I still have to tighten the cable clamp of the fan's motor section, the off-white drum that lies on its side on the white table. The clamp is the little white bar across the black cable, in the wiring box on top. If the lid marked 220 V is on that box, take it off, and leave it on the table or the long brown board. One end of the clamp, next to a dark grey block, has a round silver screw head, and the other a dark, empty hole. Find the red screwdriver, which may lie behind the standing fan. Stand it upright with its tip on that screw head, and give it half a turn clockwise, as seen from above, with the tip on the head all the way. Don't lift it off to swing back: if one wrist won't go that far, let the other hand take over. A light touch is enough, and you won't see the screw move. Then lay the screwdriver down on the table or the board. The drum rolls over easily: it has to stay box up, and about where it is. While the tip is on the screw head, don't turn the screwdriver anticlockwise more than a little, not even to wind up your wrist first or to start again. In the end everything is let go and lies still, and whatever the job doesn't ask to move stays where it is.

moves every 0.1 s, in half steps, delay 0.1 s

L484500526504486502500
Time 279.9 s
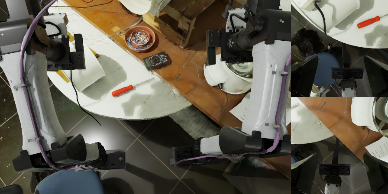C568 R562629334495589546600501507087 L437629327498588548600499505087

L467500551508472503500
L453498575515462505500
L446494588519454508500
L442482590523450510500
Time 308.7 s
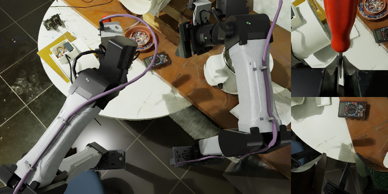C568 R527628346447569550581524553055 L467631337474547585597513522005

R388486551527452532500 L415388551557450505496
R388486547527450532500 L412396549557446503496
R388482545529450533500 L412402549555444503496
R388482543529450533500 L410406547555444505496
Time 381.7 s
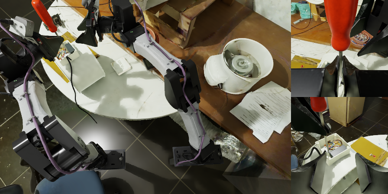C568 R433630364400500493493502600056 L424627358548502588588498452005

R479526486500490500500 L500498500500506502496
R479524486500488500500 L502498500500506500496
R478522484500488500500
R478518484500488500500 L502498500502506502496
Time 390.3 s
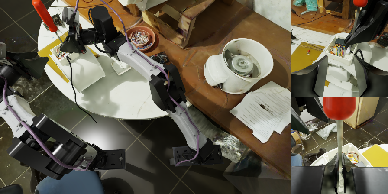C568 R417637354402500482482502598005 L405631341542502591591494458049

L462476478505472510500
L475478488505482508500
L490482497505488506500
L490484499505492506500
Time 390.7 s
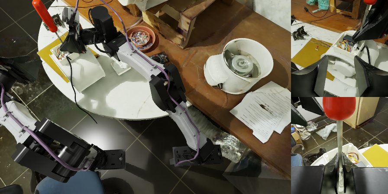C568 R417637354402500482482502598005 L401631338534502594594495466049

L490480499505492508500
L490478499505492508500
L492480499505492508500
L494482499505494506500
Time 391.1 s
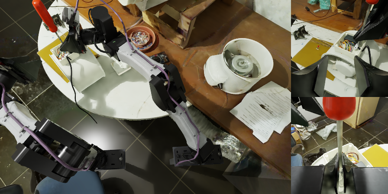C568 R417637354402500482482502598005 L401630338532501595595496468049

L496486498503498506500
L498494498
hold
hold
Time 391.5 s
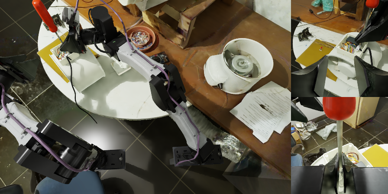C568 R417637354402500482482502598005 L400628338530501595595498470049

hold
hold
R500500500498502498496
R500500500498504498496
hold
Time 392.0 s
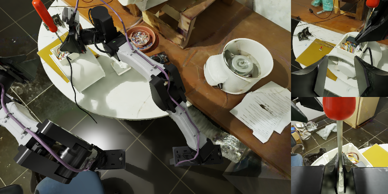C568 R417637354402500482482502598005 L400628338530501595595498470049

R498498502500506500496
R498498502500508500496
R498498502502508500496
R498498502502506502496
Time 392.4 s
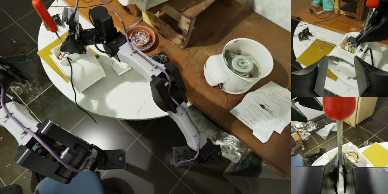C568 R417637354401501485485504599005 L400628338530501595595498470049

R498496502502506502496
R498496502502506502496
R496496502504506502496
R496496502504506504496
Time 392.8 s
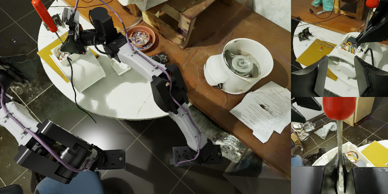C568 R417638354401502488488504599005 L400628338530501595595498470049

R498496502504506504496
R498496502504506504496
R498496502504504502496
R498496502504504502496
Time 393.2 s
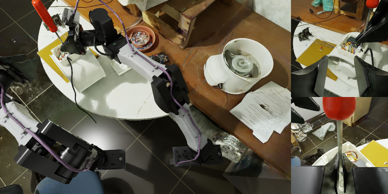C568 R417638354400501491491504600005 L400628338530501595595498470049

R498496500502504502496
R500496500502506502496
R500496500502506502496
R500496500
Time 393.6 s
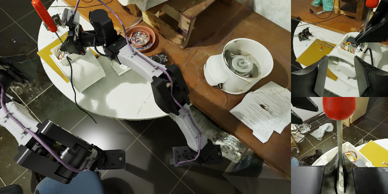C568 R417637355400501494494503600005 L400628338530501595595498470049

R498496500500504500496
R500496500500504500496
R500496498500506500496
R500496498
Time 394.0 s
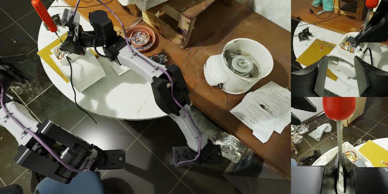C568 R417637355400501496496503600005 L400628338530501595595498470049

R500496500500506500496
R500496500
R500496498500504502496
R500496500500504502496
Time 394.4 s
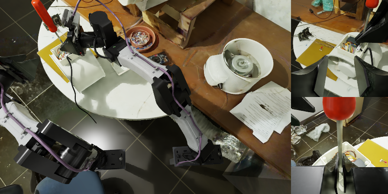C568 R417637355400501499499503600005 L400628338530501595595498470049

R500496500500506502496
R500496500
R500496500500506500496
R500496500
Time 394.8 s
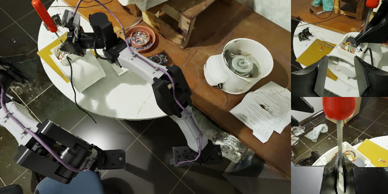C568 R417637355400501501502502600005 L400628338530501595595498470049

R500496500500506500496
R500494498
R500496498500506500496
R500494500
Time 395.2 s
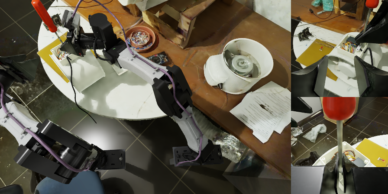C568 R417637355400501504504503600005 L400628338530501595595498470049

R500494498500506502496
R500494498
R500494498502506502496
R500494500
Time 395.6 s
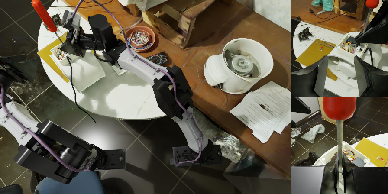C568 R417637355400501507507502600005 L400628338530501595595498470049

R500496500500504500496
R500494500500504500496
R500494500500506500496
R502494498
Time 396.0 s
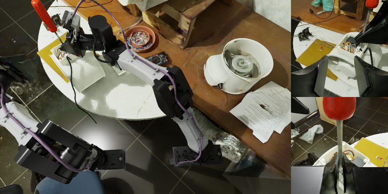C568 R417637355400502510510502600005 L400628338530501595595498470049

R502496498
R500496498
R500496500
R500494500
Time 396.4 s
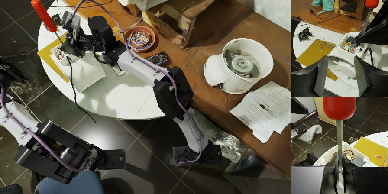C568 R417638355401502511511503599005 L400628338530501595595498470049

R500496498
R500496498
R500496500
R500496500
R500496498
R500496498
R500496500
R500496500
R500496500
R500496500
R500496498
R500496500
R500496500
R500496500
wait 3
R500496500
hold
hold
R500496500
R500496500502502502496
R500496500502504502496
hold
R500498500502506502496
R502498502502508502496
R502498502502508502496
R500500504502508502496
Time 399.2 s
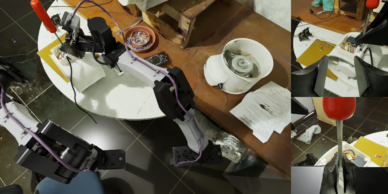C568 R417637355401502514514502599005 L400628338530501595595498470049

R500500504502506502496
R501500506500506502496
R501500506500506502496
R501500506500508502496
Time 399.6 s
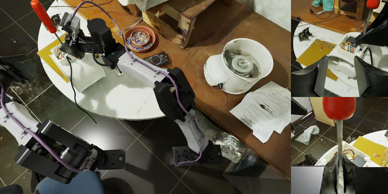C568 R417637355401502516516502599005 L400628338530501595595498470049

R500500504500508500496
R500500504500508500496
R500500504500506500496
R500500504500506500496
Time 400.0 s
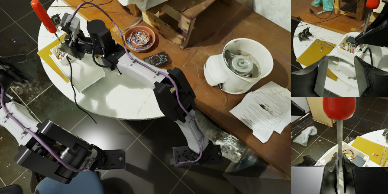C568 R417637355402502519519502598005 L400628338530501595595498470049

R500500504500506500496
R502500504500506500496
R502500502500506500496
R502500502500506500496
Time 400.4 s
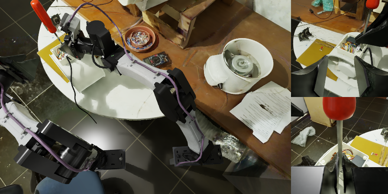C568 R417637355402502522522502598005 L400628338530501595595498470049

R500500502500506500496
hold
R500500502500506500496
R500500502500506500496
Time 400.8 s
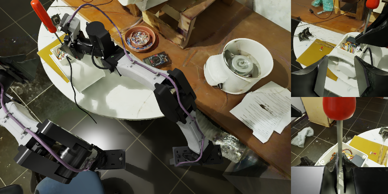C568 R417637356403502524524502597005 L400628338530501595595498470049

R500500500500506500496
hold
R500500500500506500496
hold
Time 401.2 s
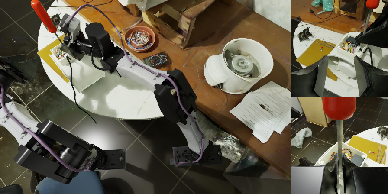C568 R417637356404502527527502596005 L400628338530501595595498470049

R500500500500506500496
hold
R500500500500506500496
hold
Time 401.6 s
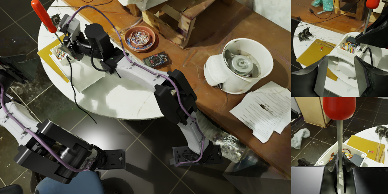C568 R417637356405502530530502595005 L400628338530501595595498470049

R500500500500506500496
hold
R500500500500506500496
hold
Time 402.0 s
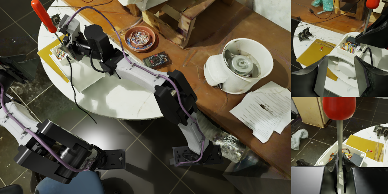C568 R417637356405502532532502595005 L400628338530501595595498470049

R500500500500506500496
hold
R500500500500506500496
hold
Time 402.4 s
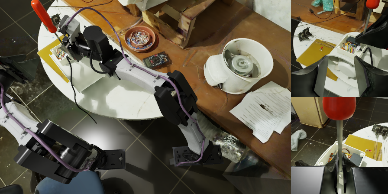C568 R417637356406502535535502594005 L400628338530501595595498470049

R500500500500506500496
hold
R500500500500506500496
hold
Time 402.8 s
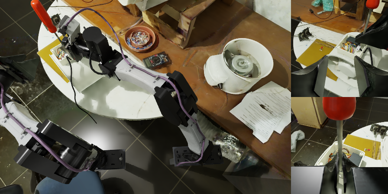C568 R417637356407502538538502593005 L400628338530501595595498470049

R500500500500506500496
hold
R500500500500506500496
hold
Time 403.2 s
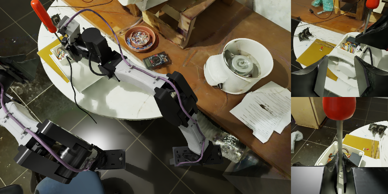C568 R417637357408502540540501592005 L400628338530501595595498470049

R500500498500506500496
hold
R500500498502506502496
hold
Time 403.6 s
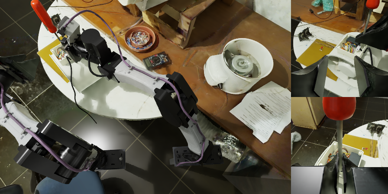C568 R417637357410502543543501590005 L400628338530501595595498470049

R498500498500504500496
R498500500500504500496
hold
R500500500500506500496
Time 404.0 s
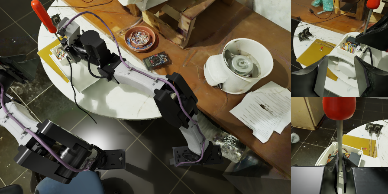C568 R417637357411502545545501589005 L400628338530501595595498470049

hold
R500500500500506500496
hold
R500502500500506500496
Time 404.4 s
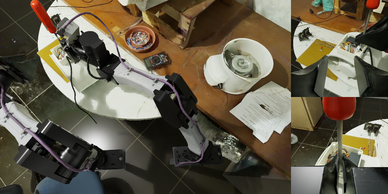C568 R417637357412502547547501588005 L400628338530501595595498470049

hold
R500500500500506500496
hold
hold
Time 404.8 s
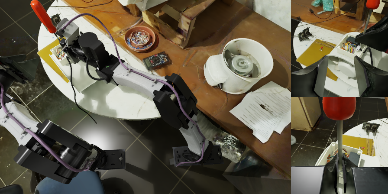C568 R417637357413502550550501587005 L400628338530501595595498470049

hold
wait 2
R500494500 L517494510500508500500
R500488500 L534488519500516500500
R500482500 L549484527500522500500
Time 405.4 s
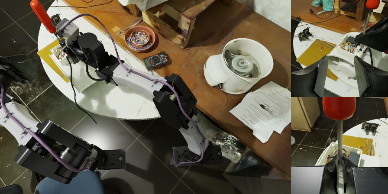C568 R417637357413502550550501587005 L400627338531501595595499469049

R500476500 L559482530498528498500
R500470500 L563486530496530496500
R500466500 L561490528495530494500
R500464500 L561496526495528494500
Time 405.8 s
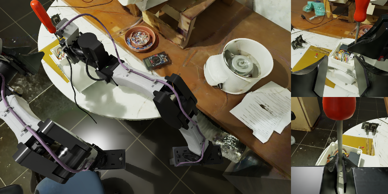C568 R417637357413503550550501587005 L408623343543501590590502457049

R500462500 L559498526493528495500
R500462500 L553498527493522495500
R500462500 L547498528495518494500
R500462500 L543506526495514494500
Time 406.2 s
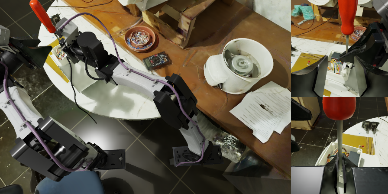C568 R417638357413504550550501587005 L415621348552501585585501448049

R500462500 L535508529495510494500
R500462500 L529504531496506496500
R500468500 L527500533
R500480500 L524498536
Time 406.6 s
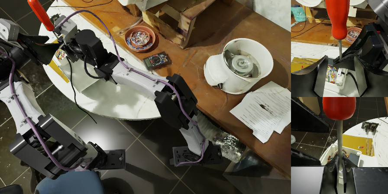C568 R418635358414504551551501586005 L420622352556501583583501444049

R498486498 L528506537
R498488496 L525510528495502494500
R498488496 L516510517495500494500
R498486496 L513510509495502494500
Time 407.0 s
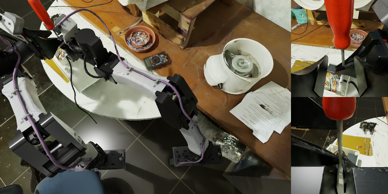C568 R418635358414504552552501586005 L422621356555501583583501445049

R496486496 L513510505495502494500
R498486496 L513510505495504494500
R498488498 L513510505495504494500
R498488498 L513512505495504494500
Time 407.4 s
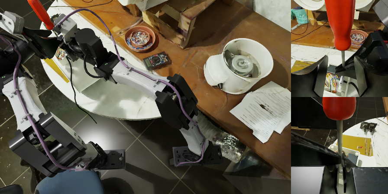C568 R418634357414504551551501586005 L422621356555501584584501445049

R498490498 L510512503496502496500
R498490498 L510512501496504496500
R498490500 L508512499496504496500
R498490500 L508512497496504496500
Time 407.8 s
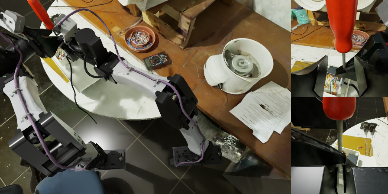C568 R418634357414504551551501586005 L422621357554501584584501446049

R498490500 L508512497496504496500
R498490500 L508510497496504496460
R498490500 L510506495496504496460
L504504496496502498467
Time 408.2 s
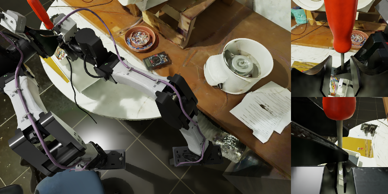C568 R417632357413501550550500587005 L424622357557501582582499443009

R502512502 L493498495498498500491
R502512502 L493498495
R502512502 L493496495
R502512502 L493496495
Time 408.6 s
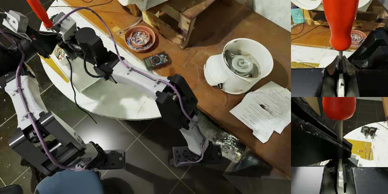C568 R417631357413500550550500587005 L424622357557502582582499443005

R502512502 L493496495
R502512502 L493496495
R502510502 L493494495
R502508502 L496494496
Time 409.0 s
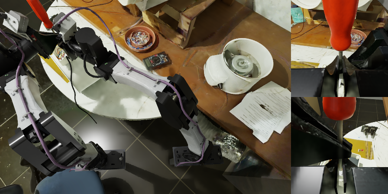C568 R417632357413501550550501587005 L424622357557502582582499443005

R502508502 L500494496
R502508502 L500494496
R502508502 L500494498
R502508502 L500494498
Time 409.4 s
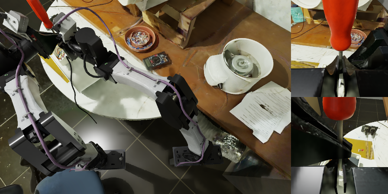C568 R417632357413501550550501587005 L424623357557502582582498443005

R502508502 L500492498
R502508502 L500494498
R502508502 L500494498
R502508500 L500494498
R502506502 L500494498
R500508502 L500494498
R500506502 L500494498
R500506502 L500494498
R500506502 L500494498
R500506502 L500494498
R502506502 L500494498
R502506502 L500496500
R502506502 L500496500
R500506502 L500494500
R500506502 L500496500
R500506502 L500496500
R500506502500502498518 L500496500
R500506502500502498518 L500496500
R500506502500502498515 L500496500
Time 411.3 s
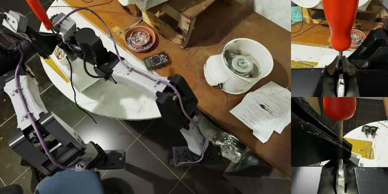C568 R417632357413501550550500587021 L424623356557503582582495444005

R500504502 L500496504505500506496
R500506500 L500496504507500505496
R500504500 L500496504507500505496
R500506500 L500496504507500505496
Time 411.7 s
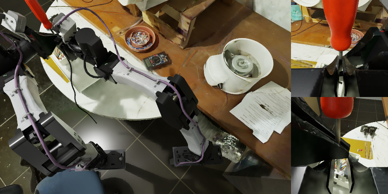C568 R417632357414501550550500586022 L424622356557503582582495444005

R500504500 L500498504507500505496
R498504500 L498500502505498506496
R515506488
R532508479 L498504500
